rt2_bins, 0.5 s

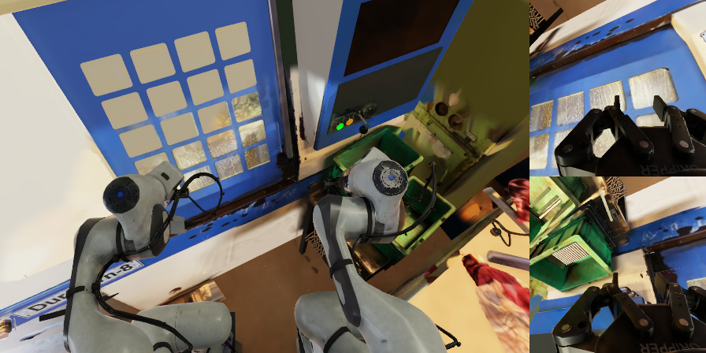R 359 -267 408, 51 -1 -86, 1 100 -1, 57. L 359 255 410, 50 2 -86, 0 100 2, 53. Camera -101 -21 1164, 55 -1 -83, -7 -100 -3

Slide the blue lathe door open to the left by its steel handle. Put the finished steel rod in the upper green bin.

0 158 127 89 124 127 132 138 150 77 147 124 116 129 106
